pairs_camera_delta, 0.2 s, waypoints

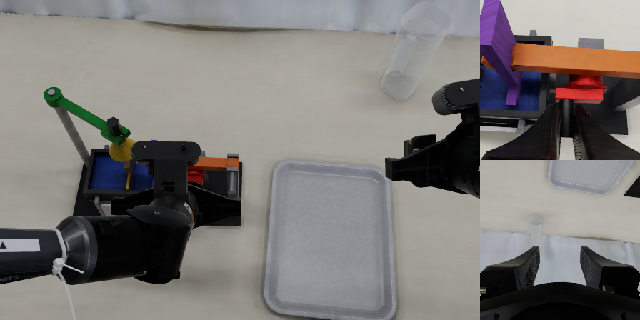R 226 -14 572, -8 -20 98, -99 10 -6, 49. L -81 47 701, 0 -16 99, 100 1 1, 10. Camera 743, 0 -50 -86

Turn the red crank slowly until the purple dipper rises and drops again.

R: position x=+0 y=+0 z=+0 grip=+1 | L: position x=+15 y=-9 z=-12 rotation rx=+1.2 ry=+1.1 rz=+0.4 grip=-10
